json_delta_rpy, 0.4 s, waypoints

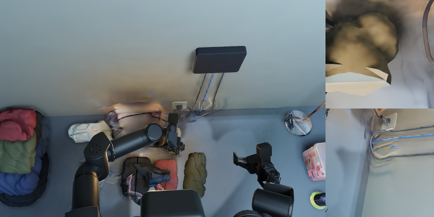R 350 -333 223, 77 21 -60, 26 -96 1, 107. L 408 -35 27, 4 -8 -100, -10 -99 8, 73. Camera 42 19 1328, 41 0 -91, 0 -100 0

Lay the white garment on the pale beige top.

{"left": {"position": {"x": -2.2, "y": 9.7, "z": 45.4}, "rotation": {"roll": -0.2, "pitch": -0.2, "yaw": 0.0}, "grip": 0.30}}
